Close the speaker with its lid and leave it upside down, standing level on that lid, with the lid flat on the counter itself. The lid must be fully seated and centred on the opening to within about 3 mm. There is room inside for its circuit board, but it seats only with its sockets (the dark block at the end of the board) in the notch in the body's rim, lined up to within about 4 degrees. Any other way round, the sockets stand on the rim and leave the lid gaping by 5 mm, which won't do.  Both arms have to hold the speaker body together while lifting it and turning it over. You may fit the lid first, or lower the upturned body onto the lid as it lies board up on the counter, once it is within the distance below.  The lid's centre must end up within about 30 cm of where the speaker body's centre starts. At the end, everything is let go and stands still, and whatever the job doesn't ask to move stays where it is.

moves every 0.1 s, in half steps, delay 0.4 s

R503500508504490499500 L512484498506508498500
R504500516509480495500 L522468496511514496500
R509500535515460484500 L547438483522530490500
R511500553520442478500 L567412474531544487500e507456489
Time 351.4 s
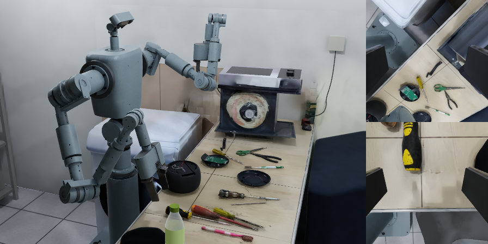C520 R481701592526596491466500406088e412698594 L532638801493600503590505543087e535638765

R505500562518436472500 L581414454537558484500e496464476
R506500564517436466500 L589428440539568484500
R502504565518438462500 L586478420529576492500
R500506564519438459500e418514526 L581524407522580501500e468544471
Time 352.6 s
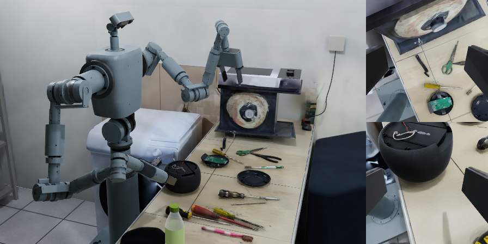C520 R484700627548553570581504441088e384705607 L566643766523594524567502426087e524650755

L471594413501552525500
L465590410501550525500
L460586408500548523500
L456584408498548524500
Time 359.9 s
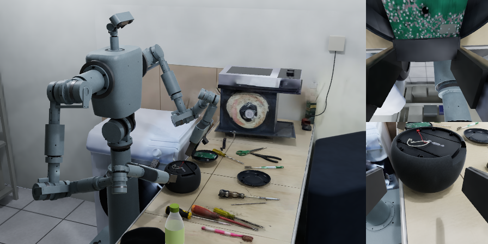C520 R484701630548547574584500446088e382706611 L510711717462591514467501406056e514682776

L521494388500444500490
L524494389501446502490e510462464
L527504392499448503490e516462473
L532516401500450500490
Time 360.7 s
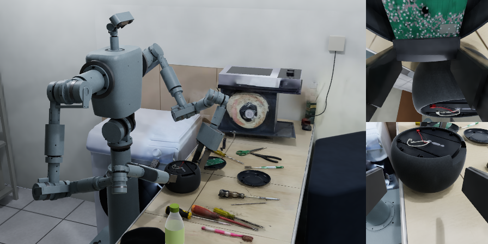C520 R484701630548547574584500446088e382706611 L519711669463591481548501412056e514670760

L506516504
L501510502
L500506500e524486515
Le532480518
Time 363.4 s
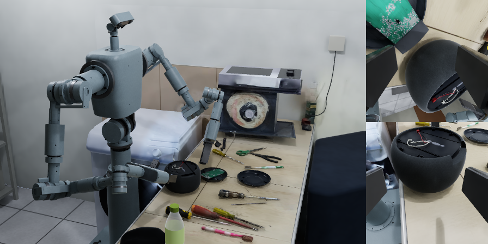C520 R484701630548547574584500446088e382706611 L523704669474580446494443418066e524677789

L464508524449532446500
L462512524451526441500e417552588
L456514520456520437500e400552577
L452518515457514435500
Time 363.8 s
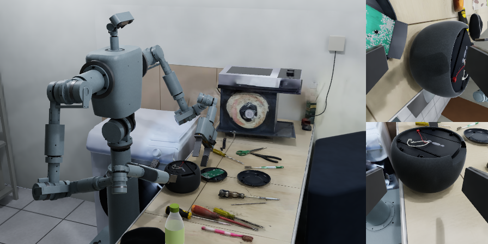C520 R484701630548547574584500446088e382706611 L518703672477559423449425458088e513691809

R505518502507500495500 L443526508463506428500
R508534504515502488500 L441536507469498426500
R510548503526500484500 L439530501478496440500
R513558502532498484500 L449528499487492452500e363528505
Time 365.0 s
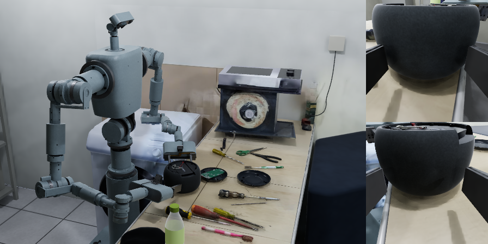C520 R489713634552527581584500446088e381708622 L500714671506521402400500494088e468709830

R512506517 L502504499
R512504517 L502502493
R509500514 L502500487
R504498511 L498498490
R499500509 L495498493
R496500508 L494500496e479504489
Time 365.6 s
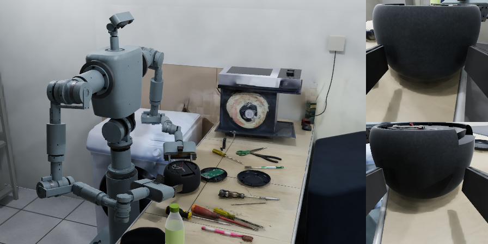C520 R491713636552527581584500446088e382708623 L500714670506521403400500494088e468709830

R498500505 L494500496e478504491
R499500504 L495500498
R499500504
R499500504
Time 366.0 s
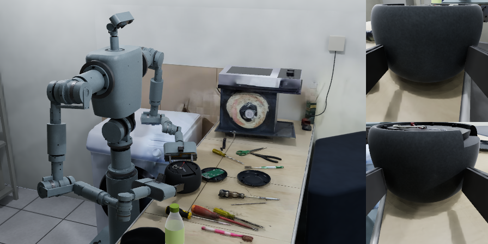C520 R492713636553527580583499445088e382708624 L501714669507521403400501493088e467709828

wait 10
L497498499
R499498503 L497494499
R499488503 L497486499
R499478504 L497478499
R499468504 L497468497
R499462503 L497462499
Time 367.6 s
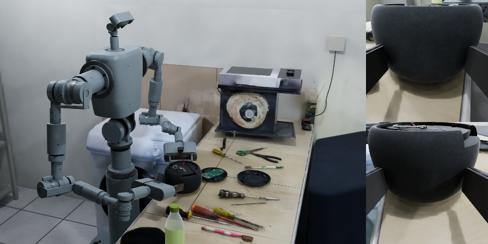C520 R492713636553527580583499445088e382708624 L501714669507522403400500493088e465709827

R501462502 L497462499e481504482
R501466504 L497464497e480504480
R499476503 L497472497
R499484503 L497482499
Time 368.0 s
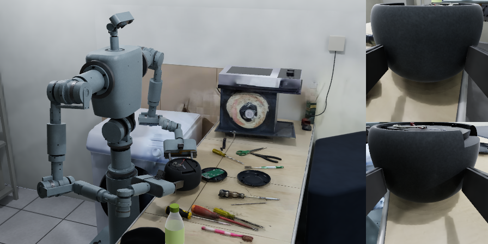C520 R491707636553527580583500444088e382708624 L501708669507522403400500493088e463710825

R499492503 L497490499
R499498504 L495496498
L495498498
hold
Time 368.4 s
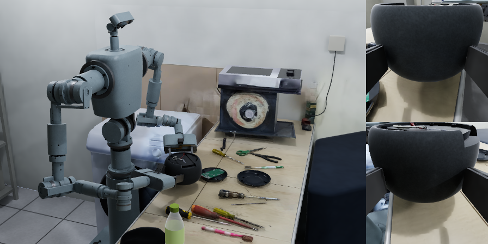C520 R491702636553527580583500445088e384708623 L501703669507522403400500493088e461710823

hold
hold
hold
hold
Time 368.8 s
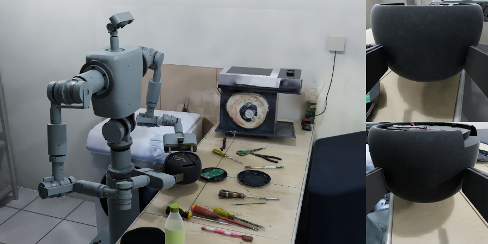C520 R492702636553527580583500445088e384708622 L501703669507522403400500493088e461710822

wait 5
R501484502503500503500 L499484498500500506500
R503470501505500509500 L499470498502502510500
R505466502508500516500 L502462495502502516500
R507466502509500520500 L506462494501500521500
R510466498511500526500 L510462492501500527500
R513468500513500529500 L510464492503502531500
R518472498512502528500 L516466492503502531500
R518474498512502528500 L519470493503500531500
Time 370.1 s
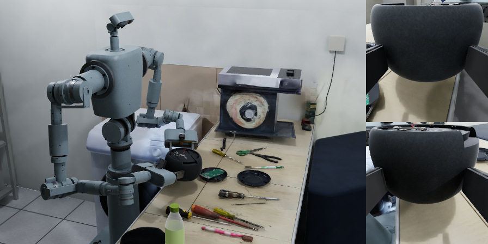C520 R492695636551529581582513444088e389708619 L501697669504525403401487493088e463710817

R518480498512502528500 L521476493503500531500
R522482496512502528500 L520480491503500531500
R522488496514502527500 L524484491505500530500
R525492497514504527500 L524488491505500530500e547490483
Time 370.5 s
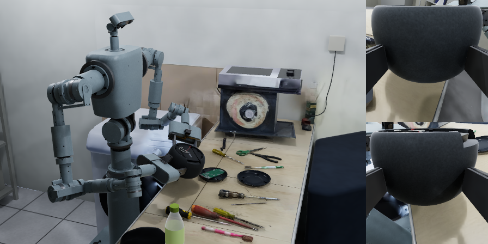C520 R496689636546531583575537445088e398707614 L504691668498528404407463492088e468710810

R525494497513504529500 L527490492505500530500e550488490
R525494499512504528500 L528492494505500530500
R527494499512504528500 L530490495505498530500
R528494501513504529500 L530490495505498530500
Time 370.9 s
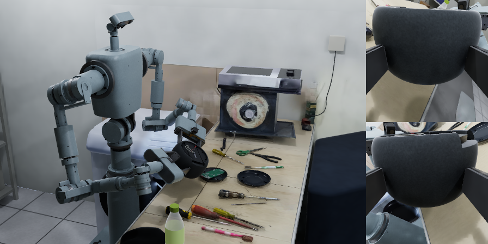C520 R500687634542532585562558448088e406705611 L509688666491530405419442489088e474708804

R530494502513506529500 L530492495507498531500e548484491
R529494502512506528500 L531492497507498531500e552482496
R529496502512506528500 L532492499506498530500
R529496504513506529500 L530494500507498531500
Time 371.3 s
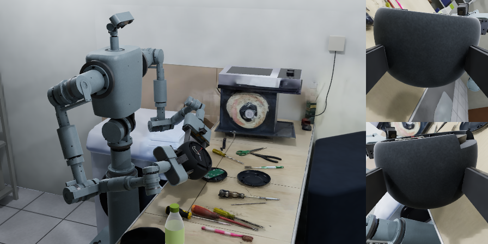C520 R506686634538532587545576453088e414703609 L515688666485531406436425486088e482706801

R528496507513504529500 L530494502507498531500
R529496509511506530500 L531494504507498531500e539482496
R529496509511506530500 L530494506509498531500e540482500
R527496511512506528500 L530496506509498531500
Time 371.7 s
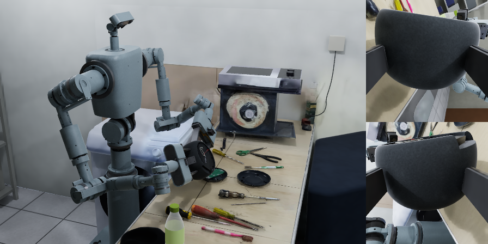C520 R511685634535532588524588458088e421701609 L521687666479532408456413479088e491703799

R528496513512506528500 L528494507509496531500
R526498514511506530500 L529496511509496531500
R527498516511506530500 L527496511509496531500
R525500516511506530500 L526496512511496530500
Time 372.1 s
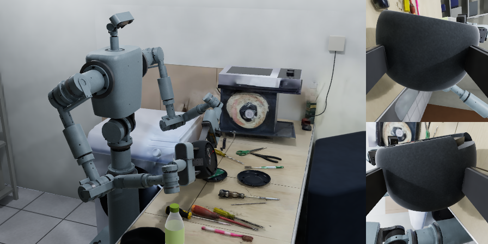C520 R517685636532532589502594466088e428698609 L527686667473533409478406473088e497700798

R524500519511504530500 L524496515511496530500e532482506
R522498520509504531500 L525498516511496530500e531484508
R523498522509506531500 L523500517511496530500
R523500522509506531500 L523498517511496530500
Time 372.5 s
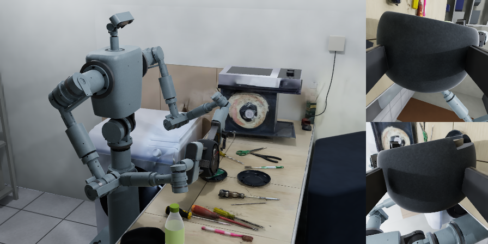C520 R523685638529532590479594474088e433696611 L532686670468533411501406465088e502697797

R519502523509504531500 L522498520513496531500
R520500525511504530500 L519498518513496531500
R520500525509504531500e527488522 L518500519513496529500
R517502524510504533500 L518500521513496529500
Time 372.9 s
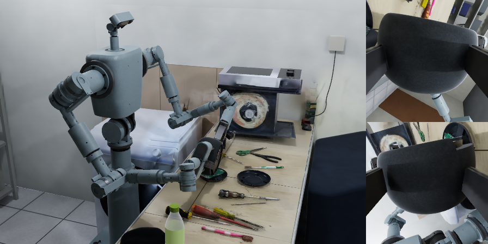C520 R527685642526532591456588482088e439693613 L537686674464533413523412457088e507694797

R517500524510506533500 L518500519513496531500
R515502524507504531500 L516500520513496531500
R515504524507504531500 L514500521513496531500
R514504522510504533500 L513502519513496531500
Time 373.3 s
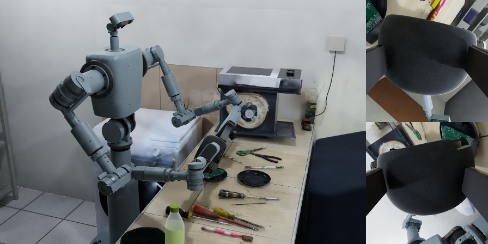C520 R531686647521531593436576489088e444691616 L541687679459533415543425450088e511691798

R512506521508502533500 L512504517515496531500
R510508522507502531500 L511506517515498531500
R509512520507502531500 L510512516513498529500e506492487
R509518518508502533500 L509516514515496531500e502496487
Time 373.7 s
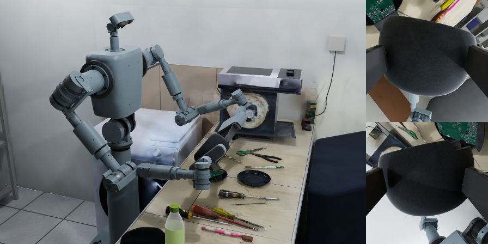C520 R534687651517530594419559496088e448689618 L544687683454532417559442444088e515689798

R507522514508502533500 L505520509515496531500
R507524512505502532500 L505522509515498531500
R506526511506502534500 L505524507515498531500
R505528509508502533500 L504526505515498531500
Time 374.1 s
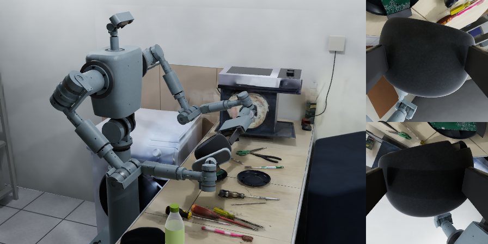C520 R535690655511529595407538500088e451686619 L546690687448531420571463440088e517687798

R504528505508502533500 L503526501515500531500
R503526501506500534500 L502524499516500532500
R503524501504500528500 L501520497514498527500
R503522501504500522500 L501518497510498522500
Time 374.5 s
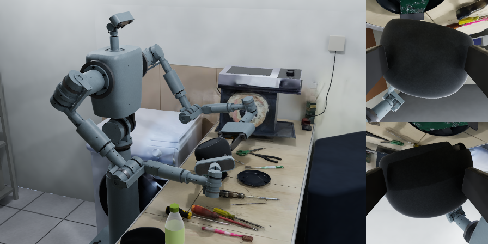C520 R536695657506526596401514502088e454684619 L547696689443528423577487438088e519685796

R501516502504500516500 L499514498508500516500
R501510502502500512500 L499510496506500511500
R501504502500500506500 L501502496502500506500
R503502501
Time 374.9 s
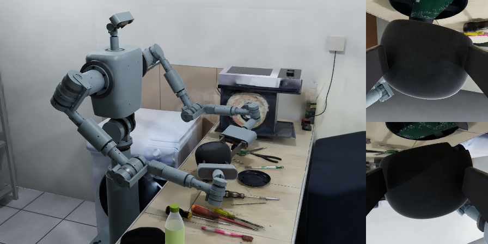C520 R537701657501523597400494502088e457681617 L547701690438524425578507438088e521682795

hold
hold
hold
hold
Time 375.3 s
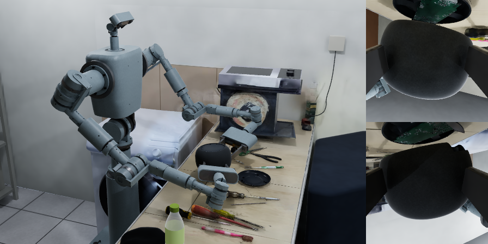C520 R537702657499522597401490502088e458680616 L547702689437523426578512438088e522681794

R501506502501502504500 L499504498501498504500
R501512502503500508500 L499508498503498508500
R501520502504500511500 L499514498504500511500
R503526503505500513500 L499520498505500513500
R503522503504500511500 L501516497504498511500
R503516501503500508500 L501510497503498509500
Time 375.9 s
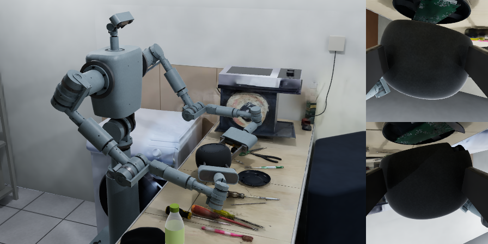C520 R536704657499521598401487502088e458679615 L547703690437522425578514439088e523680793

R503508501
hold
hold
hold
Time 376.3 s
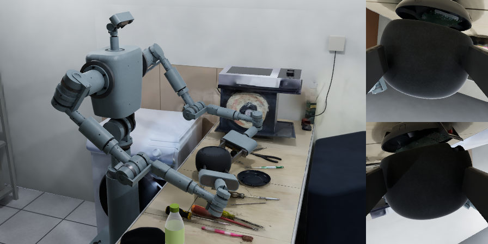C520 R537708657497519598402481501088e460677613 L547707690436520426577521439088e523679792

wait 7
R501506502 L497502499500498500500
R501510502498498501500 L497506499
R501512502 L497510499
R503510501 L499510496
R500510500 L499508498
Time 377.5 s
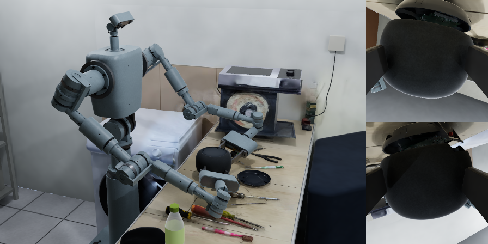C520 R537709657497518598402481501088e461676612 L547707690436519426577520439088e524679792

R500510500 L499508498
R498510501 L498508501
R495508498 L495506504
R497504499 L496502501
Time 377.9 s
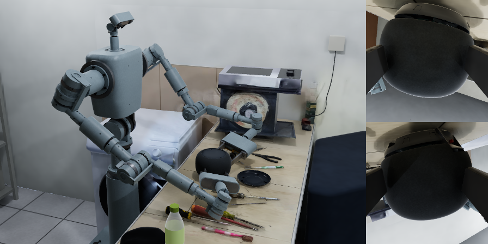C520 R537711657496519598402481500088e461675611 L547709690436519425577521440088e523680792

hold
hold
hold
R499502496 L504500505
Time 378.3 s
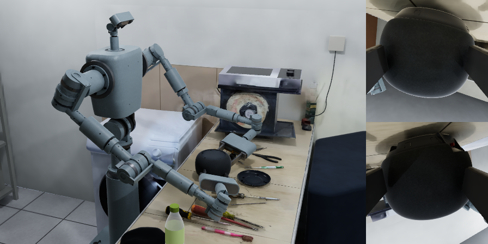C520 R537712657497519598402481500088e461674611 L546710690437519425577521440088e523680792

R498502490 L506500511
R498500484 L509500512
R500500481 L511500513
R501500480 L514500514
R501500480 L514500514
R502500489 L507500508
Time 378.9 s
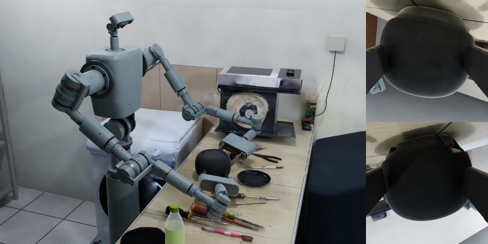C520 R536712656497519598402480501088e461674610 L547710690437518425577521440088e523680793

hold
hold
hold
hold
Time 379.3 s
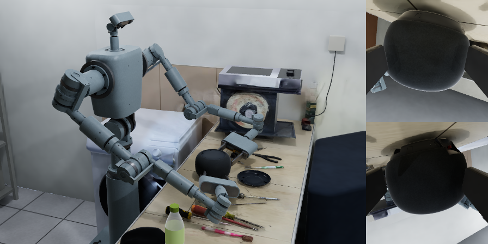C520 R537712652497519598402480500088e462672608 L549710693437518425577521440088e524679794

R499478498 L501478504
R499454496 L505456507
R500448494 L507448508
R501450496 L507448508
R501472497 L504470505
R501492502 L501494502e492506496
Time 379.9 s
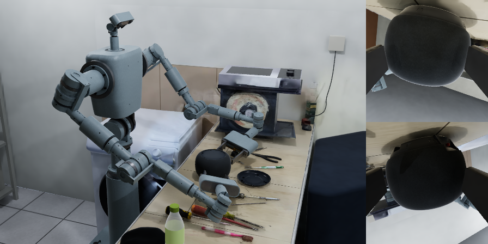C520 R537708651497519598402480501088e462673608 L550705693437518425577521440088e524679795

Le492506495
hold
hold
hold
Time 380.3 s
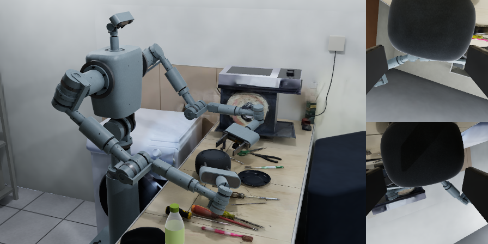C520 R537701651497519598402480500088e461674610 L551699695437519425577521440088e524679796

hold
hold
hold
hold
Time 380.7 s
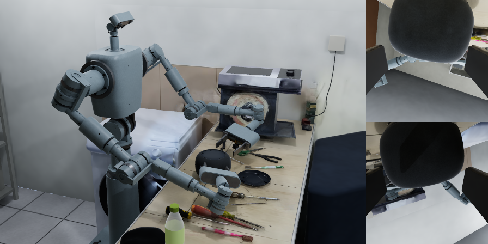C520 R537701651497519598402480500088e461674610 L551699695437519425577521440088e524680795

hold
hold
hold
hold
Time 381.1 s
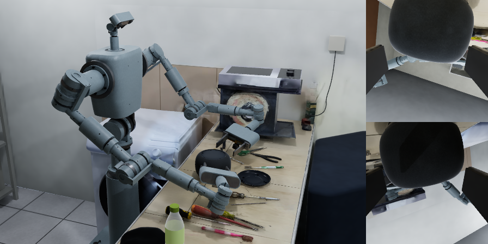C520 R537701651497519598402480500088e461674610 L551699695437519425577521440088e524680795

hold
hold
